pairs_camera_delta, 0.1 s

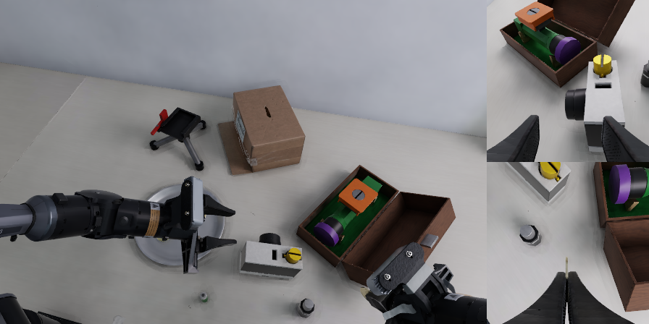R 206 212 506, -32 21 92, 76 -52 38, 1. L -29 119 594, 85 19 49, 5 90 -43, 47. Camera 688, 0 -60 -80

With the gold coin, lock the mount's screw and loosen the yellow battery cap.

R: position x=+6 y=+12 z=-1 rotation rx=+2.3 ry=+3.5 rz=+8.8 grip=-1 | L: position x=+15 y=-25 z=-6 rotation rx=+8.1 ry=-7.0 rz=-2.8 grip=-1
